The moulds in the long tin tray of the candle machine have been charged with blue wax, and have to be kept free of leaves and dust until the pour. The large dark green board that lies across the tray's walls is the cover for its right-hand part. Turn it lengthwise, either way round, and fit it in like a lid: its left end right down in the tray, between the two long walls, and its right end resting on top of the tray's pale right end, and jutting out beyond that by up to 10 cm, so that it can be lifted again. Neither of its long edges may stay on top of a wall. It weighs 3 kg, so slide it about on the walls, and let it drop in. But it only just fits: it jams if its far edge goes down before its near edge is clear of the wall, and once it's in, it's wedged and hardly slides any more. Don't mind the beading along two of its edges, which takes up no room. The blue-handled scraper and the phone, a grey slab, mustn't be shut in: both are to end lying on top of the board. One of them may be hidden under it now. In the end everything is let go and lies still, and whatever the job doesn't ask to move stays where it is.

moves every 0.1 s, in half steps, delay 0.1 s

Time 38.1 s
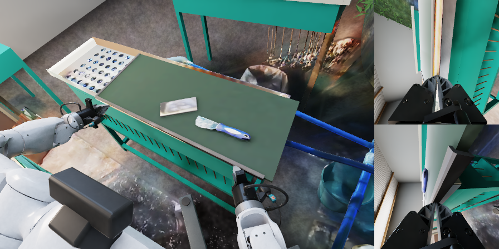C551 R502674337486529595504596471000e529642201 L371673428548538579480592467000e348594320

R506496503 L502496502
R506496501 L502496502
R504498501
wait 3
R502498502
R502498504
R505500507 L500498502
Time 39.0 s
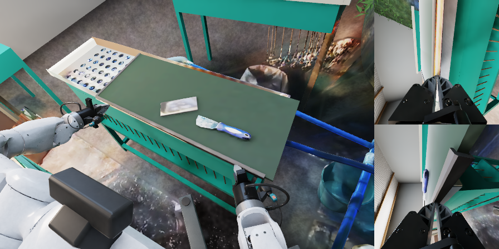C551 R503673338487529595504596471000e529642202 L371673429548538579481593467000e348594320

R507500509
R507500511 L500500502
R507502511 L500500502
R505502507
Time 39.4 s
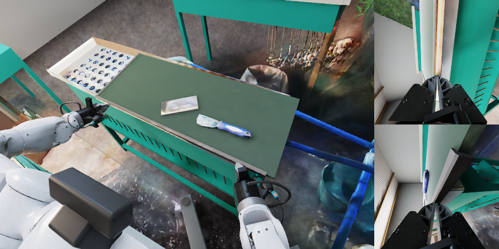C551 R504673340487529595505596472000e529642203 L371672429548538579481593468000e348594320

R505502507 L502500504
R505502509 L505502505
R505502505 L507502509
L509502511
